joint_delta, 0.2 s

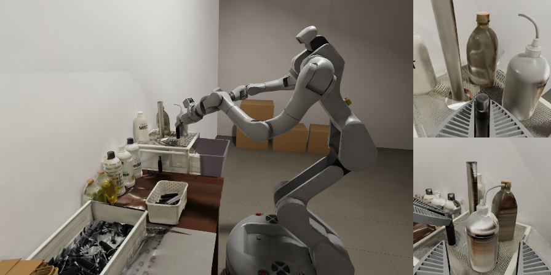R joints -92 -67 28 -108 61 -9 22, 565 -352 293, 83 45 -34, 47 -88 -1, 99. L joints 24 -7 31 -96 -2 63 -11, 650 -193 256, 63 -56 -53, -67 -74 0, 18. Camera 283 1220 708, 13 -93 -34, -99 -14 0

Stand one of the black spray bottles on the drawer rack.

R500500500500500500500501 L506501503508500488501495
